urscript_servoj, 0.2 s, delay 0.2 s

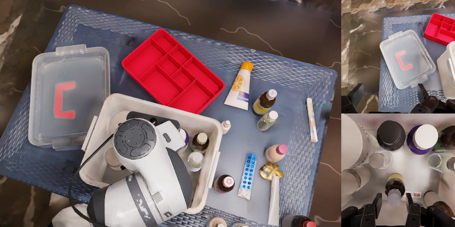R joints 24 5 18 -131 -3 137 38, 395 1 157, 2 0 -100, 9 -100 0, 44. L joints 4 -65 6 -161 2 126 9, 351 401 397, 50 -1 -86, -3 -100 -1, 88. Camera 297 -89 999, 29 9 -95, 31 -95 0
servoj([0.4186, 0.0898, 0.3133, -2.2903, -0.0549, 2.3924, 0.6627]) # right
rq_move(129) # right
servoj([0.0701, -1.1320, 0.1117, -2.8119, 0.0320, 2.2013, 0.1505]) # left
rq_move(0) # left

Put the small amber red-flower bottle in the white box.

servoj([0.3757, -0.1370, 0.2509, -2.3847, 0.0848, 2.3089, 0.1361]) # right
rq_move(128) # right
